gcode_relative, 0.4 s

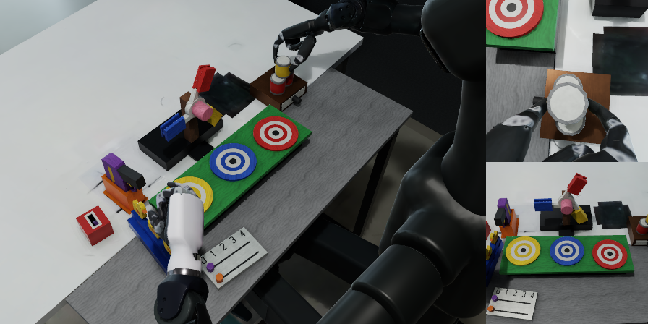R 595 -256 118, -7 49 -87, 99 10 -2, 40, tips 12 92 170, 12 149 186, -2 93 119, -22 96 123, -41 100 123. L 430 284 223, 88 -8 -48, 15 -90 41, 52, tips 31 96 166, 32 169 174, 30 105 106, 50 108 102, 68 113 99. Camera -67 579 1036, 43 -45 -78, -72 -70 0

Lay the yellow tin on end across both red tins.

T1 G91 G1 X0.1 Y0.7 Z1.1 A0.0 B0.2 C0.3 S27.4
T2 G91 G1 X0.0 Y0.0 Z0.0 A0.0 B0.0 C0.0 S56.4
